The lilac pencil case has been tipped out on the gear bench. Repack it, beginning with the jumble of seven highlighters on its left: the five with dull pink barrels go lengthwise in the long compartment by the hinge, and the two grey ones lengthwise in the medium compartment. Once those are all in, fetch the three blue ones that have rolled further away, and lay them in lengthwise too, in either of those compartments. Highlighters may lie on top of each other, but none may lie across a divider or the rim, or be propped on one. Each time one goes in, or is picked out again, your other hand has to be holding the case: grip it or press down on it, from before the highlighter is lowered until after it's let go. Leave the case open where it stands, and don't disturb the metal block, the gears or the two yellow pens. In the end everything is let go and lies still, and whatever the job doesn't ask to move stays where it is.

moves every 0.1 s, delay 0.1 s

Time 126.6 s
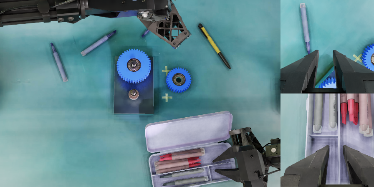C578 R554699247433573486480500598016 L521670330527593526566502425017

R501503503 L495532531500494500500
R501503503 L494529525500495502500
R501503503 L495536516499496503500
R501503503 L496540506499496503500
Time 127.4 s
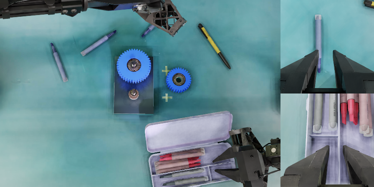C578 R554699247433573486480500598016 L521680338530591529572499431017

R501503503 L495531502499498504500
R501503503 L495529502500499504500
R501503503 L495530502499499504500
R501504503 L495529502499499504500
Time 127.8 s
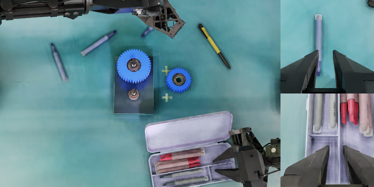C578 R554699247433573486480500598016 L520683338530591530573498432017

R501503503 L495528502499499504500
R501504503 L494525502499499504500
R501503503 L495522501499500504500
R501504503 L495521502499500504500
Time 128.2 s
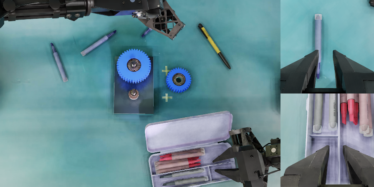C578 R554699247433573486480500598016 L521685338530591530573498432017

R501503503 L495521501499500504500
R501503503 L494521502499500504500
R501504503 L495515501499500503500
R501503503 L497509502
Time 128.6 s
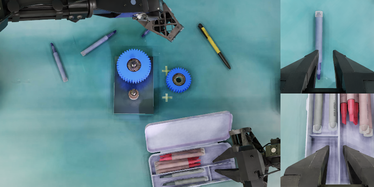C578 R554699247433573486480500598016 L520689338527592529573500432017

R501503503 L498504501
R501504504
R501503503
R501504504
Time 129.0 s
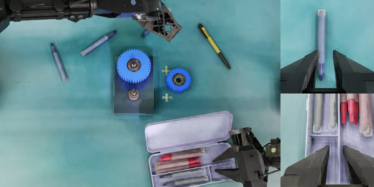C578 R554699247433573486480500598016 L519690339527592529574500432017

R501503503
R501503503 L500507502500500500505
R501503503 L498513505500501500505
R501503503 L497512505
R501503503 L498511505
R501503503 L499511503
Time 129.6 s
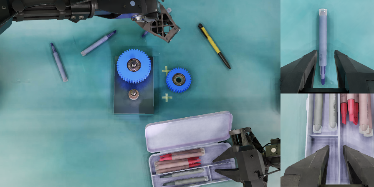C578 R554699247433573486480500598016 L519694340527592528573500432021

R501503503 L499510502501501500500
R501503503 L499509502
R501503503 L499508502
R501503503 L499508501
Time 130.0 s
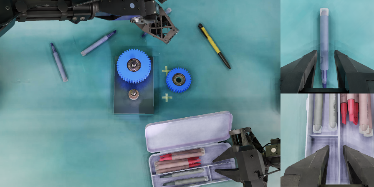C578 R554699247433573486480500598016 L518697340527592529572500431021

R501503503 L499508501
R501503503 L499507501
R501503503 L499504501
R501504503 L500502501
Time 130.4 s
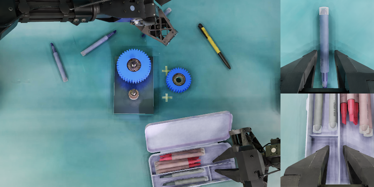C578 R554699247433573486480500598016 L518699340527592529572500430021

R501503503
R501503503
R501503503
R501504503
R501503503
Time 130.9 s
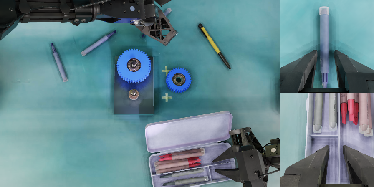C578 R554699247433573486480500598016 L518700340527592529572500431021

R501503503
R501504503
R501503503
R501503503 L500500501500500500479
